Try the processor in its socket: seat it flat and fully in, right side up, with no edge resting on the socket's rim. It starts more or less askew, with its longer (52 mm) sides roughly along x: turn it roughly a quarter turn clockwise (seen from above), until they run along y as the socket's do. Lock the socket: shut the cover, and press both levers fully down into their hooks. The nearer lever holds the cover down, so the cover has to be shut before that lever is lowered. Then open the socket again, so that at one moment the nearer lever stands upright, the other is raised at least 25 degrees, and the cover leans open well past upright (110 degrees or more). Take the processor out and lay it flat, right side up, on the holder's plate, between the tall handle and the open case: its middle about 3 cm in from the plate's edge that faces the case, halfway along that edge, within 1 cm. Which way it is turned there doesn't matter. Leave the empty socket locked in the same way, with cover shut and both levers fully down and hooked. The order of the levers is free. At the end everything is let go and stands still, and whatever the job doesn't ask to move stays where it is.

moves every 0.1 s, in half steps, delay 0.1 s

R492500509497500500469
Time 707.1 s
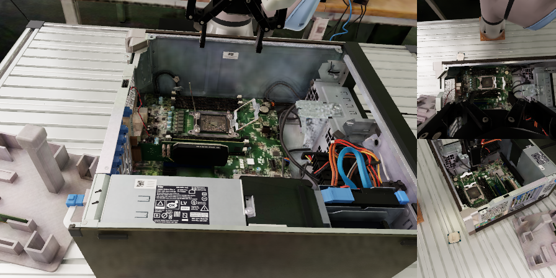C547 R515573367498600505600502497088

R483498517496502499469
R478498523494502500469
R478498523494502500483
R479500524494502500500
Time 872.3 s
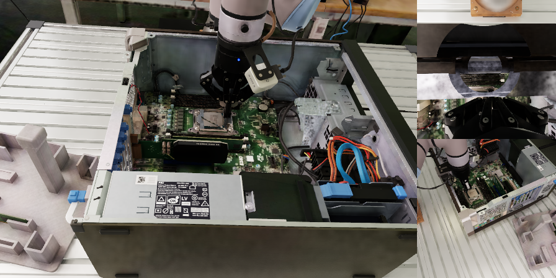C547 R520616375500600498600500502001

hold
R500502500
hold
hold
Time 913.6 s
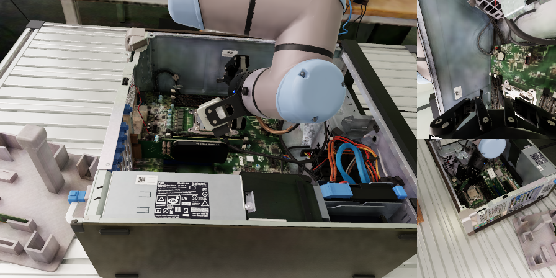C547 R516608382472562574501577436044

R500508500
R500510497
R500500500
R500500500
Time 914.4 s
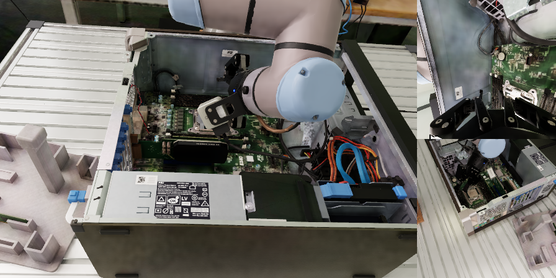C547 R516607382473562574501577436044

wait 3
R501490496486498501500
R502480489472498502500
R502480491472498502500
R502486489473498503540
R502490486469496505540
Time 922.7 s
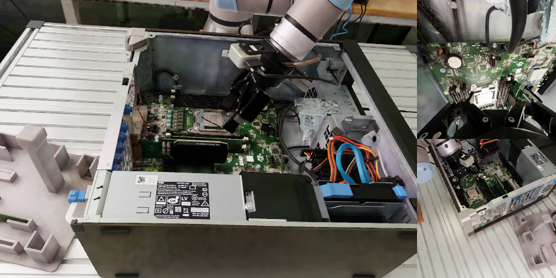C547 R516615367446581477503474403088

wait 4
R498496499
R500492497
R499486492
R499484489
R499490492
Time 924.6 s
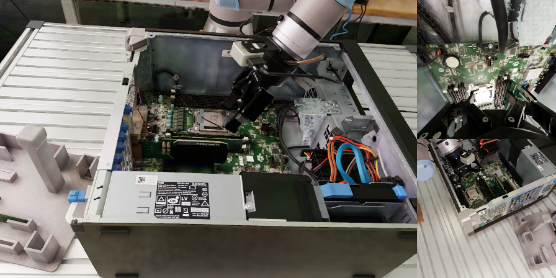C547 R517613365446581477503474404088

R502506501
R502506501
R502504501
R500504500
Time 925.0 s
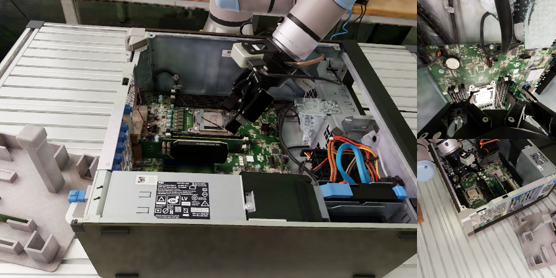C547 R517614366446581477503474404088

R500504500
R499506502
R499504502
hold
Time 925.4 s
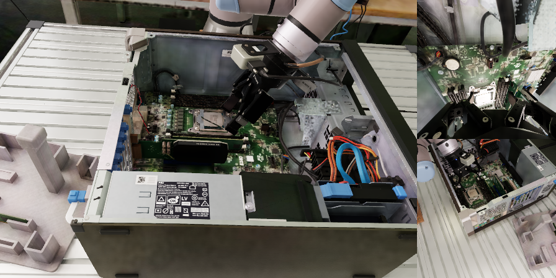C547 R517614365446581476503473404088

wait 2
R499504502
R499504502
R499504502
R500504503
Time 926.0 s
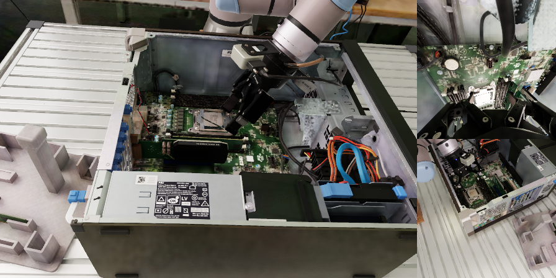C547 R517614365446581476503473404088

R500504503
R500504503
R500504503
R500504503
R500504503
R500504503
R500504503
R500504503
R500504503
R500504503
R500504503
R497504503
R497504503
R497504503
R499504502
R499504502
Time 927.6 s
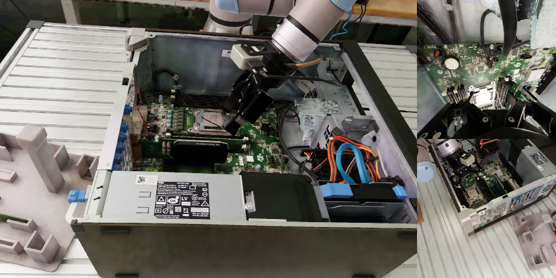C547 R517614365446580476503473404088

R500504503
R500504503
R500504503
R500504503
R500504503
R500504503
R500504503
R500504503
R500504503
R500504503
R500492503
R499480502
R499474502
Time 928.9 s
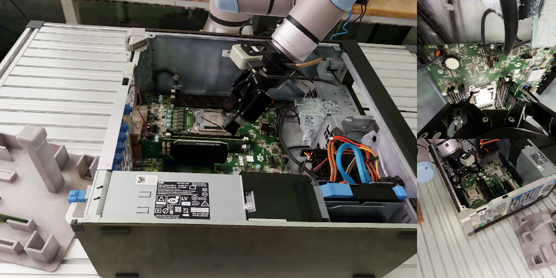C547 R517614366446581477503474404088

R497472500504500498460
R499472502505500497460
R497476500504500498460
R499486507515500495460
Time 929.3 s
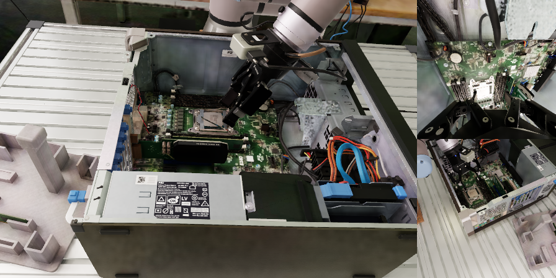C547 R517609366447582479502476403066

R500490513528500489472
R501486514536500486483
R501486517537500487491
R500488518537500487500
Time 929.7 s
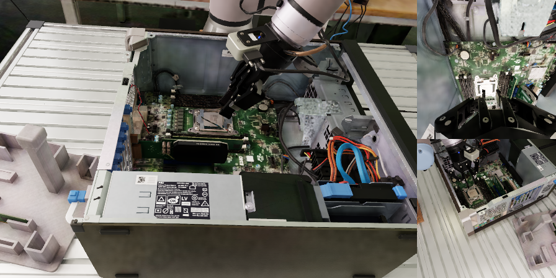C547 R517607369452587493502493400031

R498488517537500487500
R497492519536500486500
R499494520537500487500
R496502526537502487500
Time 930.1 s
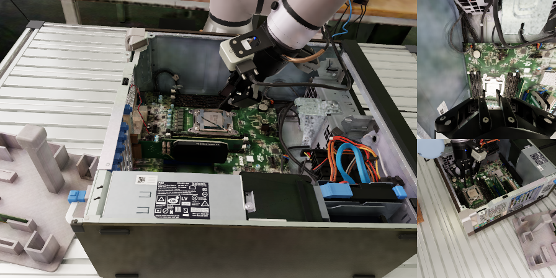C547 R516605373460590516502519402030

R495506525536504489500
R496508517525504492500
R495508515521504494500
R497508516519504493500
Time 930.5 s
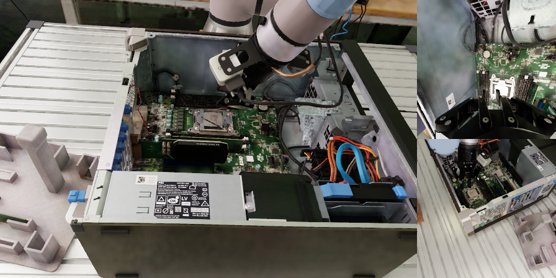C547 R516606376465588532502535406030

R494510519522504493500
R498506511515502495500
R497506510515502495500
R497506510515502495500
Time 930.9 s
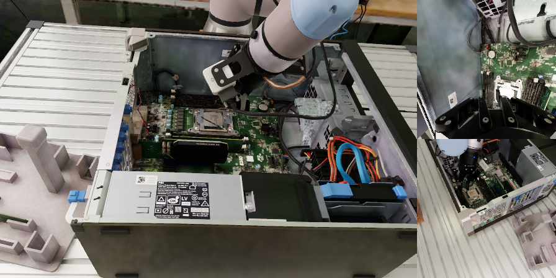C547 R515607379468585543502546411030

R495508512518502494500
R498508511517502496500
R498506509514502496500
R498508506508502497500
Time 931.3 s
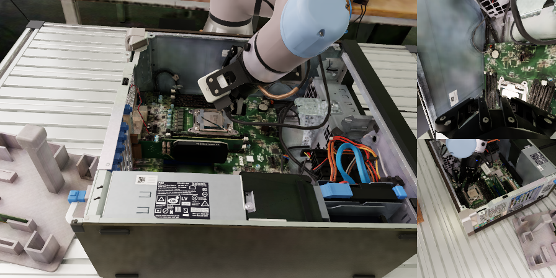C547 R515608381472580553502556417030

R499508502
R499508502
R500508503
R500508503503500500500
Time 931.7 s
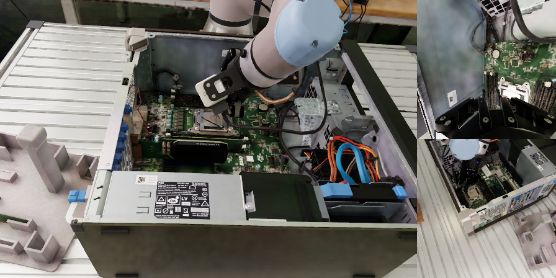C547 R514609382472580554502557418030

R500508503
R500508500
R500506500
R500508500
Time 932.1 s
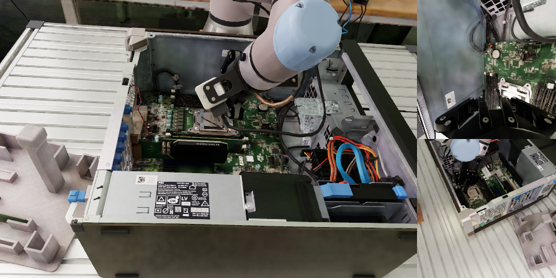C547 R514610382472579555502558418030

R500506500
R500508500
R499506502
R499506502
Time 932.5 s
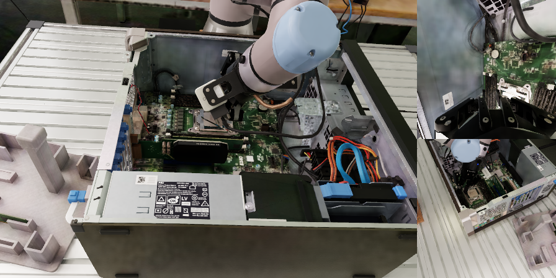C547 R514611382472579555502557418030

R499506502
R500506500
R500506500
R500506500
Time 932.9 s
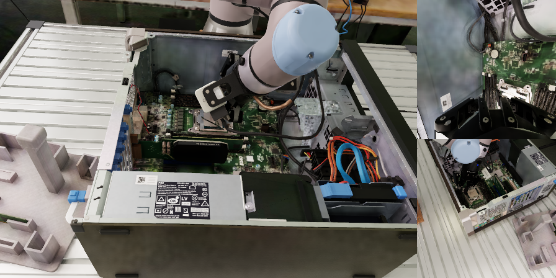C547 R514612382472579555502557418030

R500504500
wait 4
R500504503
R500504503
R499504502
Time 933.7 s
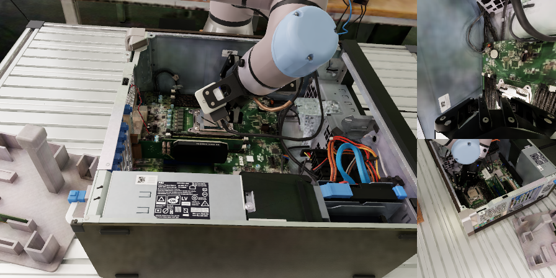C547 R514613382472579555502558418030

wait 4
R500502500
R500502503
R500500503506500500500
R500500503513500500500
R500498503521502500500
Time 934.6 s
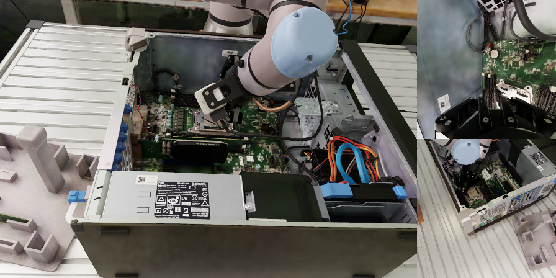C547 R514613382472578556502559419030

R500498500520500501500
R500498500513500500500
hold
hold
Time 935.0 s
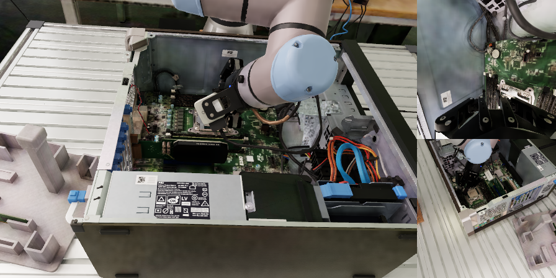C547 R514612383472572564502567426030

hold
R502502501
R500502503
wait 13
R500488503
R500476503
R499466502
R498466496
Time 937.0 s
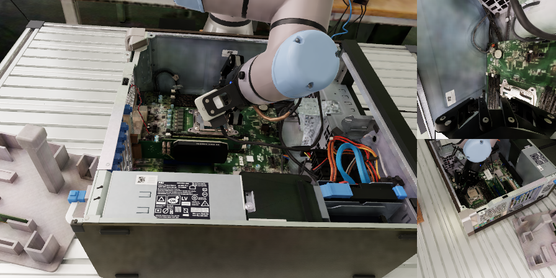C547 R514610383472571564502567426030

R498468496
R500480497
R500492497
hold
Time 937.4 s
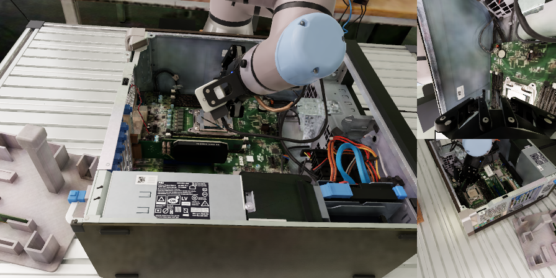C547 R514606383472571564502567426030

hold
R503496487485498503540
R505492475469496505540
R508490470457496507540
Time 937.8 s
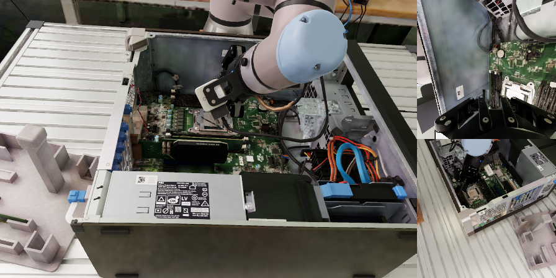C547 R514605382471574560502563423036

R508490470457496507535
R509490471458496509523
R510490469458494509511
R506498471458496509500
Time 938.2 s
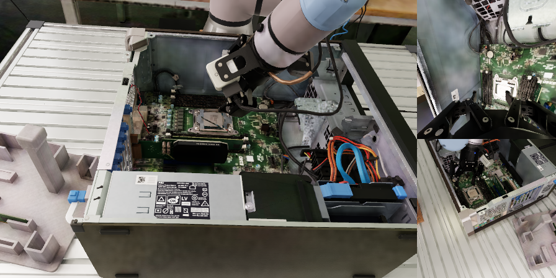C547 R516603375465587535501538407077

R505504470457496510500
R502512476462498510500
R501514480469498508500
R499518486476498506500
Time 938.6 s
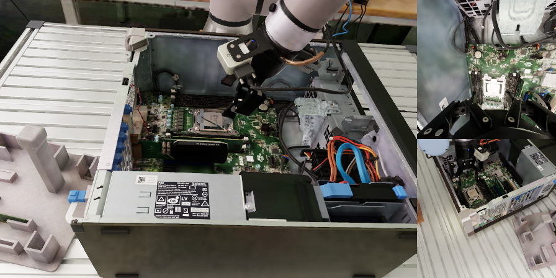C547 R517605371460590514502516401077

R501514490482500506500
R501512490485500505500
R499512492485500505500
R499514492483498504500
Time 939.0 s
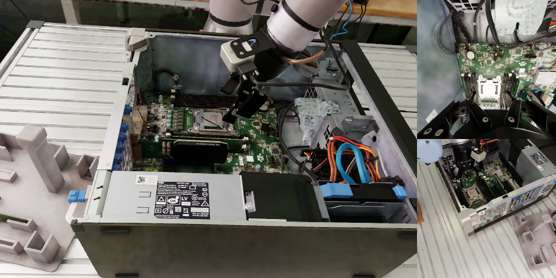C547 R517607369457590503502505400077

R501514493486500504500
R501512493487500502500
R500510494489500504500
R500508497490500502500
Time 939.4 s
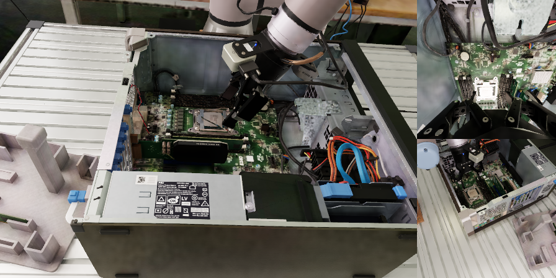C547 R517609367455589495502495400077

R500508497
R500508497496500502500
R501508498
R500508500
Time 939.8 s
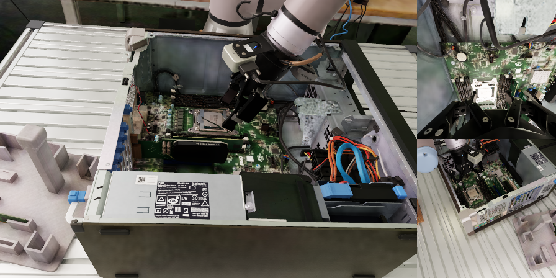C547 R517611367454588492502492400077

R500506500497500500500
R498506499
R500504500
R500506500
